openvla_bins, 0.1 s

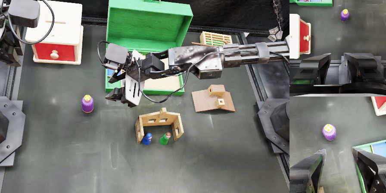R -96 -21 684, -75 27 61, 9 -86 50, 47. L -287 -89 560, 19 44 88, 10 88 -46, 25. Camera 700, 19 -47 -86

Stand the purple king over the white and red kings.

125 129 129 128 127 127 227 128 128 128 128 128 128 114
